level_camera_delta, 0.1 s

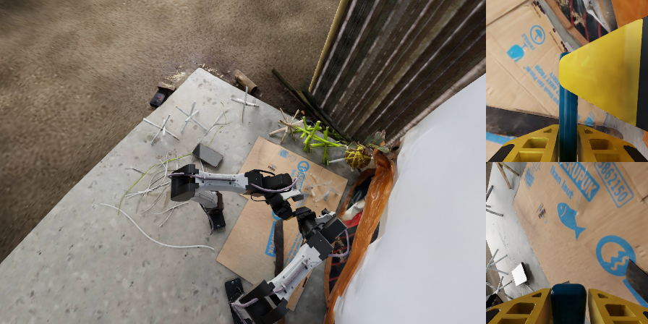R 231 962 194, -15 71 69, 27 70 -66, 24. L 184 969 187, 58 64 -50, 17 -70 -69, 10. Camera 1137, 0 92 40, 100 0 0

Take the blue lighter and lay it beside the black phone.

R500500500500500500520 L501499501501499499490
